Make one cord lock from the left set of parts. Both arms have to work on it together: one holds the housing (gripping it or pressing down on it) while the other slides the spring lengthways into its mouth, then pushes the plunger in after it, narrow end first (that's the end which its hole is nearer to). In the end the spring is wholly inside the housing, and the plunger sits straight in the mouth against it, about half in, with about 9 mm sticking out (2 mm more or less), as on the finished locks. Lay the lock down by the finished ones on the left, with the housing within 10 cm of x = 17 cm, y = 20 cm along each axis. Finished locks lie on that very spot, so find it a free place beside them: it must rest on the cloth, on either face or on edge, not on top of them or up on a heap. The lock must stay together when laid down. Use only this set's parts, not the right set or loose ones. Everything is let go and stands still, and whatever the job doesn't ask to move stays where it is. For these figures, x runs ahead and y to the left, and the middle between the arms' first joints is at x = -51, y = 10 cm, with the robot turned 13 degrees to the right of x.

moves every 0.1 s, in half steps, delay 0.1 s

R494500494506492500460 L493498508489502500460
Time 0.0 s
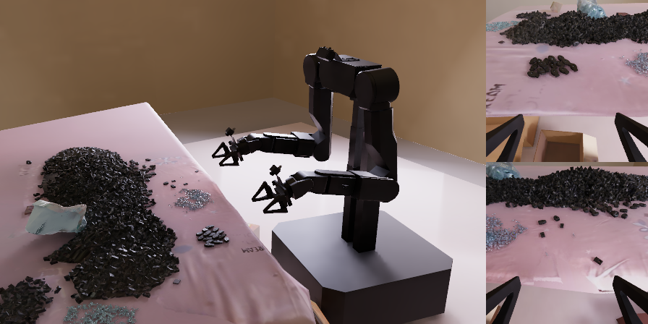C520 R472681751412535469466499594099e582679802 L513681641413536467466501594099e629679672

R485494482513486500460 L486498514480504501460
R471492479522478499460 L478500532474508501460
R463488467525472501463 L474504537467508498460
R460490469527472501480 L470510540467508498471
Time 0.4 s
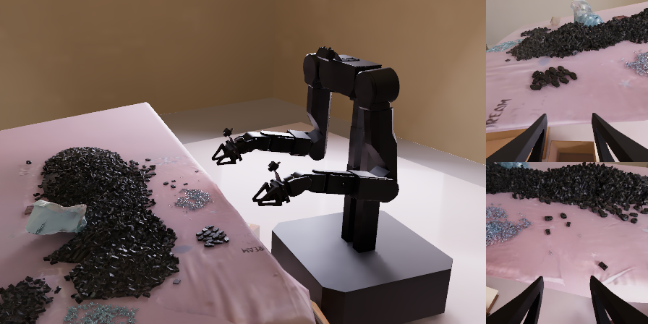C520 R470681748416540463456491589043e576678806 L510679644411528464468518593041e629679672

R464496470526472499493 L467506539466508500487
R467500469526470499500 L464504540466508500500
R463496472526470499500 L463504542466508500500
R463498472528472499500 L464504540466508500500
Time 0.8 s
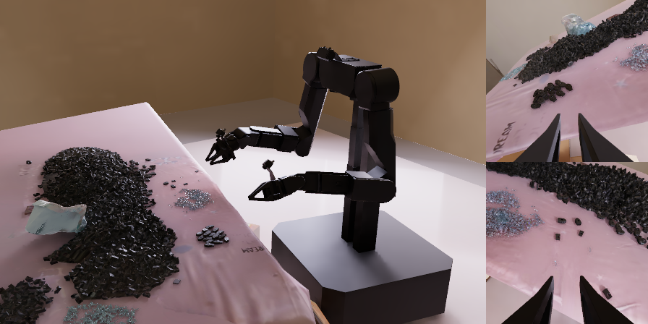C520 R464680742425548454438476575027e561673811 L505678650409516461472544585019e626679672

R463496472528472499500 L464506540466510500500
R465500472528472499500 L464504540466510500500
R463500474526472499500 L465506538466508500500
R462502476527474497500 L465504536464508500500
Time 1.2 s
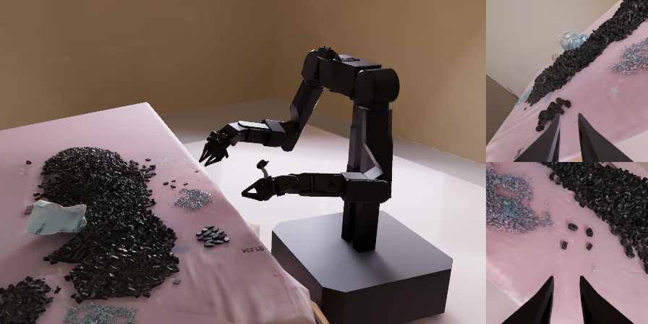C520 R459680736436558450425464555027e545667813 L499677658407504464475565572019e621680670

R462502476526474499500 L465506538464508500500
R463502474528472499500 L467504539464508500500
R464504476529474498500 L465506536464508500500
R461502477529474498500 L465504536463508502500
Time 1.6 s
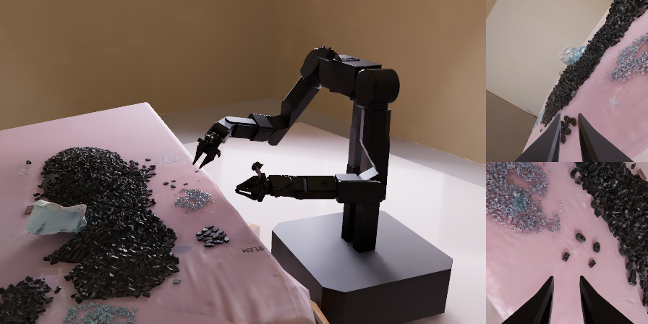C520 R453680730447568449415457530027e530658811 L494676665405493469477583552019e616679669

R461504479529474498500 L466504535464508500500
R460506481529476498500 L466506535464508500500
R460506481528476499500 L468502535461508501500
R463508478528474499500 L466504535462508499500
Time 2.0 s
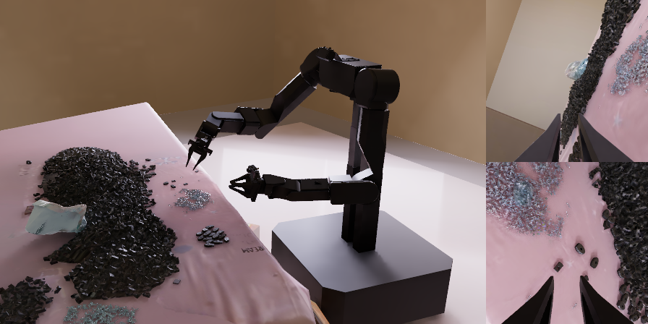C520 R447680726458578453411454504027e516648805 L488674672404484478478593528019e609679667

R465510472529474498500 L467502533461508501500
R467510469529474498500 L468502529461508501500
R468510471529474498500 L469506527462506499500
R468514476529474496500 L469504527461506501500
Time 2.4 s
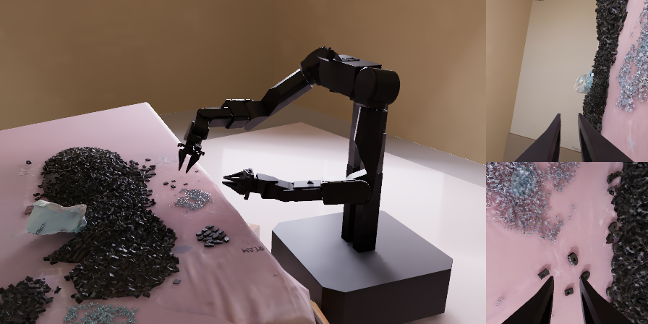C520 R441682721467586461413456478027e504635796 L482673680403478488477597502019e602677664

R469518480529476498500 L470504530461508501500
R478510490520488499500 L480504514477504500500
R487514495520488499500 L485504507481504499500
R487518495518484498500 L484506513477504500500
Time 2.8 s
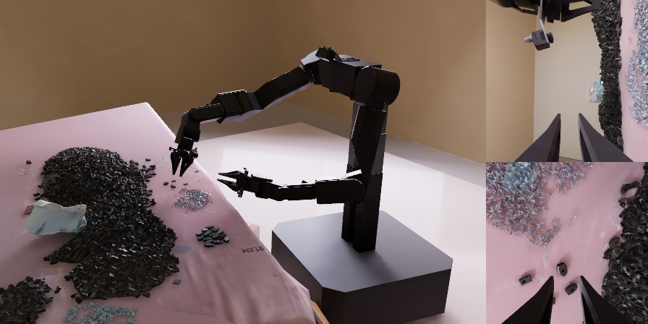C520 R436685716473591469417462459027e497622783 L478672686403474497475595483019e596675662

R482514496522486499500 L480504514477504500500
R484502490515490501500 L483502506483502500500
R488504498512494502500 L487504506485502499500
R489512507512494502500 L489506507485502499500
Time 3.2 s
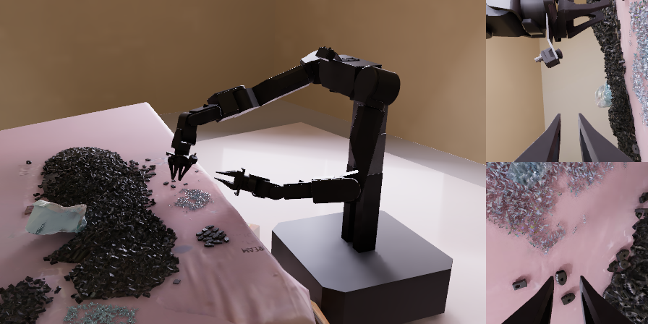C520 R435688714478594475422467447027e495615773 L475672689404474503474592471019e592674660

R490510505513492500500 L489504507485504501500
R490502498512492502500 L489502502487502500500
R491496497509494503500 L489504500488502498500
R492500504508496501500 L492502504487502500500
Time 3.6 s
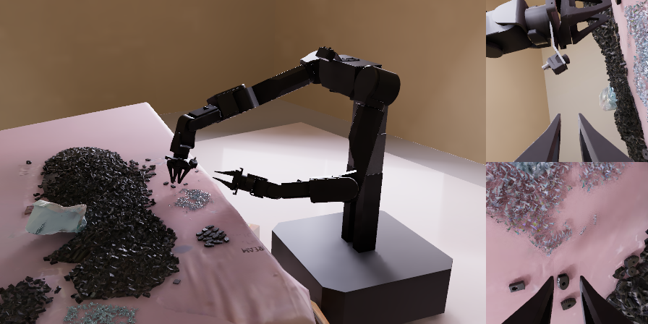C520 R435691714480596479425471441027e495612766 L473672691404474506474590464019e590673659

R492498505508498503500 L494502500491500501500
R491492501505500504500 L495504496
R492488497 L498506495
R494490498 L497504497
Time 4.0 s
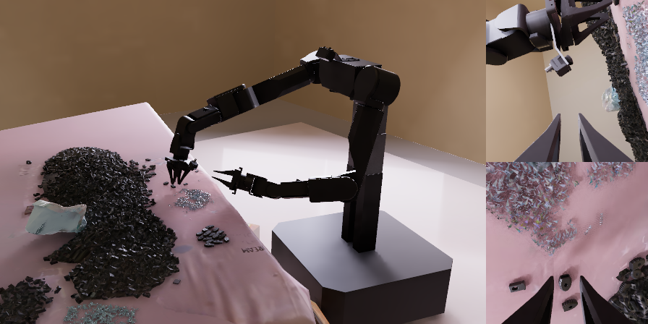C520 R435693715480596482425473439027e495612763 L473672691404474508473588461019e589672659

R492490497 L497504497
R492488497 L499502496
R494490498
R498496499
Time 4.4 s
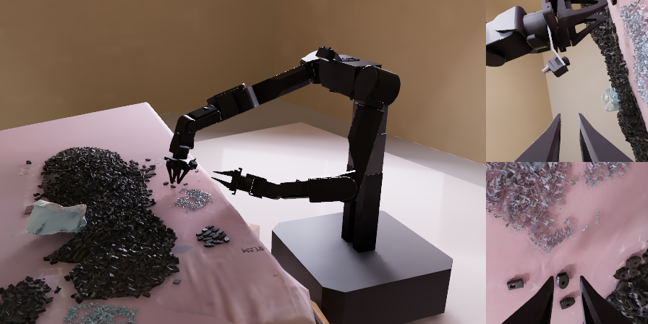C520 R434691715479596482426472439027e495611763 L472673691404475508474588461019e589672658

hold
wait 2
R499508502
R498514506
R499514508
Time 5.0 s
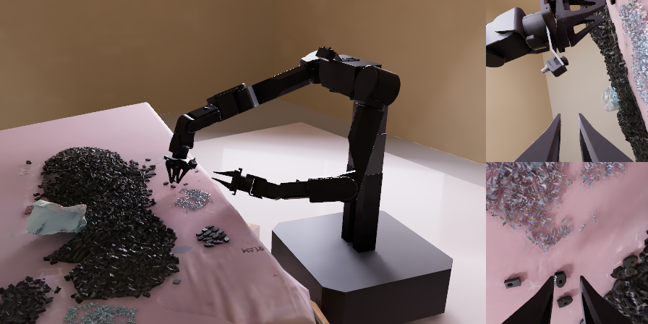C520 R433691714479596481426472439027e495611763 L472673691404475508474588460019e589672658

R498516512
R498516512
R500516511
R498516510
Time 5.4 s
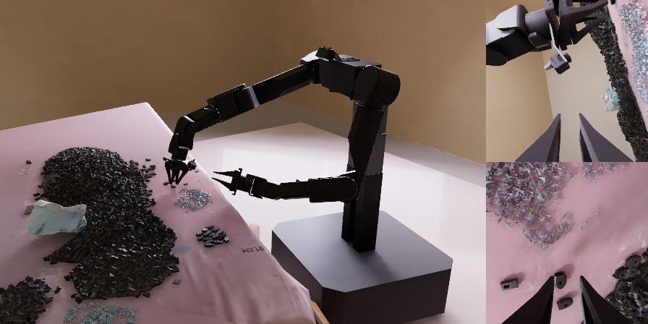C520 R433693715478596482426472439027e496611761 L472673691404475508474588460019e589672658

R498516510
R500516513
R498514512
R500514511
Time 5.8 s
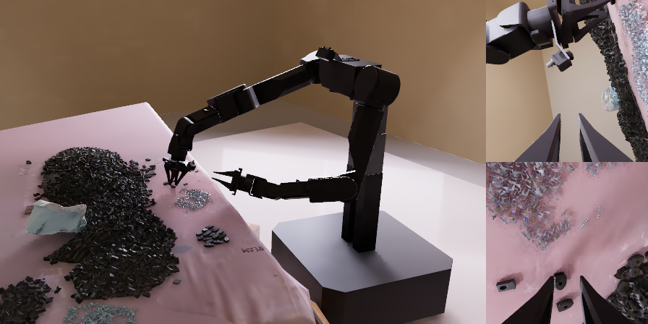C520 R432694716478596481427471439027e496611760 L472673691404475508474588460019e589672658

R504510508
R504508506
R503508503
R503508503
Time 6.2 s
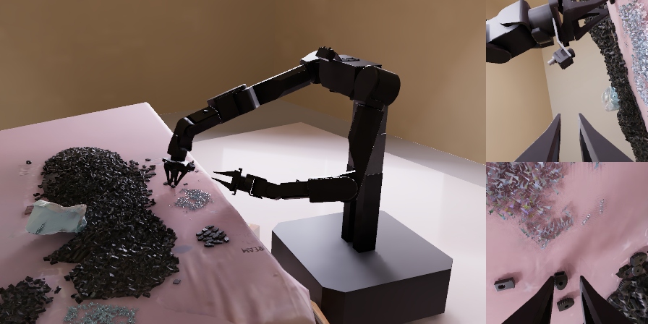C520 R431694716478596482426471439027e496611759 L472673691404475508474588460019e589672658

R504508506
R504508506
R503506503
R504506499
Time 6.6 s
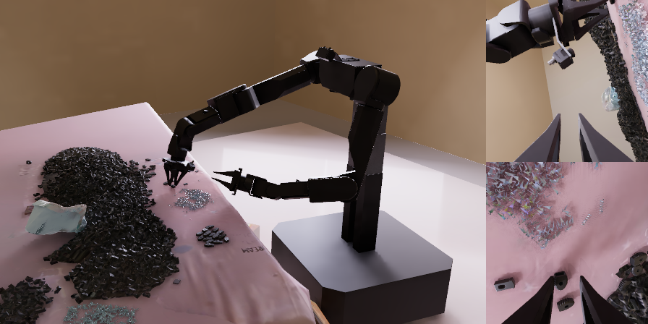C520 R431694716478596482426471439027e496611759 L472673691404475508474588460019e589672658

R504506499
R504506501
R504506501
R504506501
R504500501
R504494499
R504488501
R492472497
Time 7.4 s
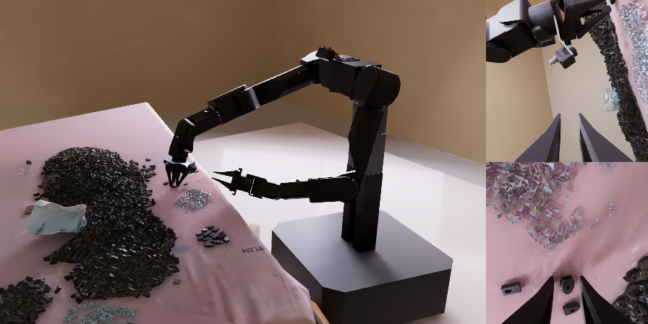C520 R433696717479596483426473439027e496612760 L472673691404475508474588460019e589672658

R491472495
R493474491
R495478490
R497482490
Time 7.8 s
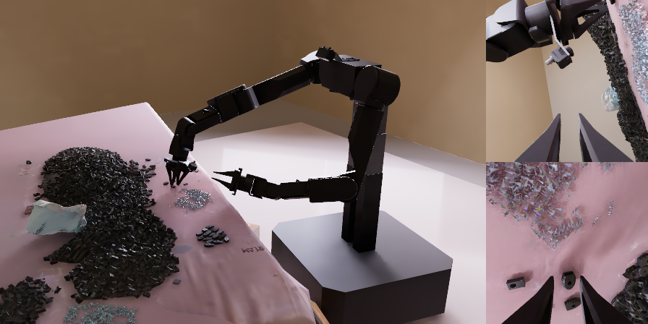C520 R433694718479596483426473439027e496612763 L472673691404475508474588460019e589672658

R498484493
R496482492
R494484494
R492488493
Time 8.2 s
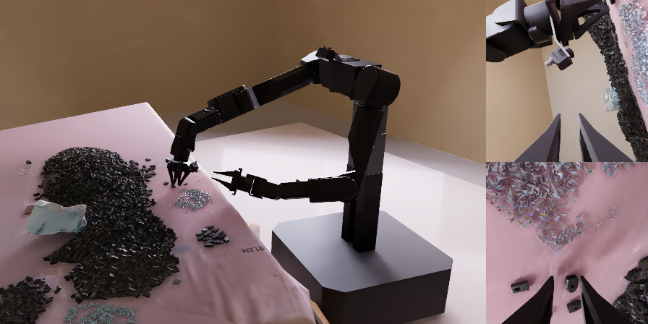C520 R435695717479596483426473439027e495613765 L472673691404475508474588460019e589672658

R489490494
R489492496
R487494502
R490498498
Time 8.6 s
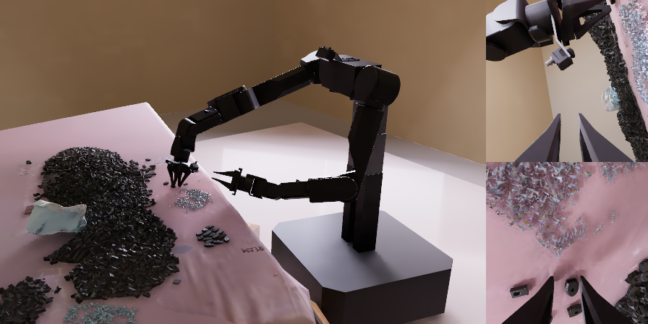C520 R435696717480596481426473439027e496613765 L472673691404475508474588460019e589672658

R492496497
R492494497
R492494497
R492494497
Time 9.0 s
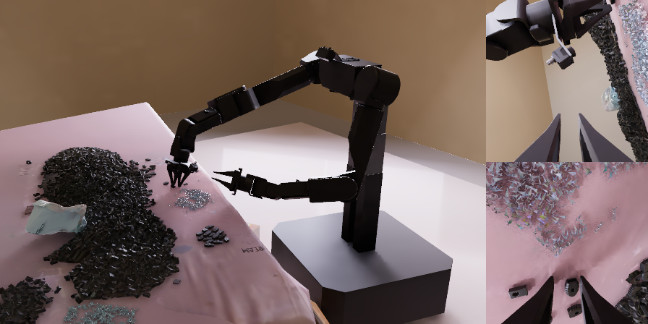C520 R435696717480596481425473439028e496613764 L472673691404475508474588460019e589672658

R492494497
R492494497
R492494497
R492494497
R492494497
R492494497
R492494497
R492494497
R492494497
R490494498
R488494498
R485496499
R485496499
R485496501
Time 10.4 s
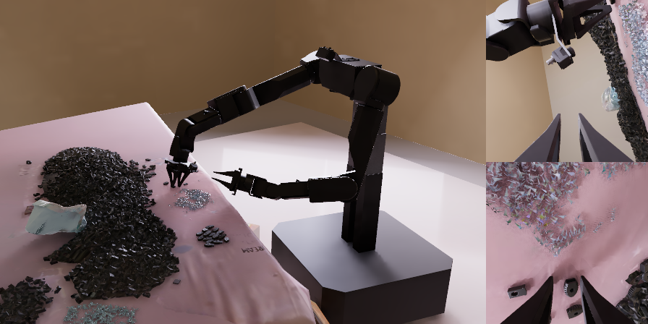C520 R434696717481596481425473439029e496612762 L472673691404475508474588460019e589672658

R483498500
R485498501
R500500500500500500500
R500500500500500500500
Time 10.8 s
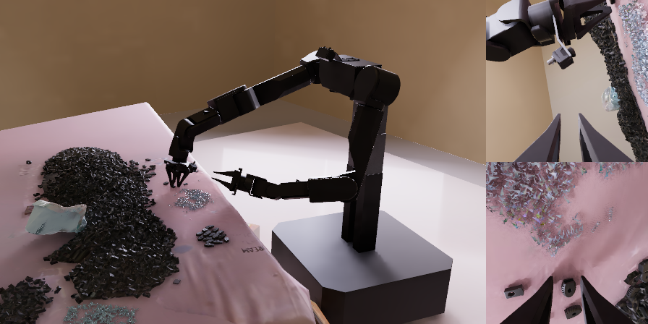C520 R434696716481596481425473439029e496612761 L472673691404475508474588460019e589672658

R508498496
R509498499
R505498498e498506518
R503498497
